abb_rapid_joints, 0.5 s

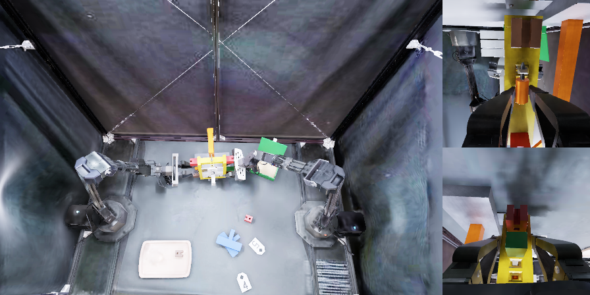R joints -41 15 22 -125 -35 -89, 227 -35 72, -5 64 -77, -99 -11 -2, 42. L joints 51 14 53 51 -64 162, 214 97 115, 9 -98 -20, 100 10 -1, 14. Camera -241 -32 1236, 45 1 -89, 2 -100 0
T_ROB_R: MoveAbsJ [-40.7,15.1,22.0,-125.1,-34.8,-88.6], vmax, fine, tool0;
T_ROB_R: g_MoveTo 41.8;
T_ROB_L: MoveAbsJ [51.3,14.3,53.3,51.2,-63.7,161.8], vmax, fine, tool0;
T_ROB_L: g_MoveTo 13.7;

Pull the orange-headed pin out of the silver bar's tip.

T_ROB_R: g_MoveTo 0.0;
T_ROB_L: MoveAbsJ [51.5,7.2,52.7,54.6,-59.2,154.8], vmax, fine, tool0;
T_ROB_L: g_MoveTo 0.0;
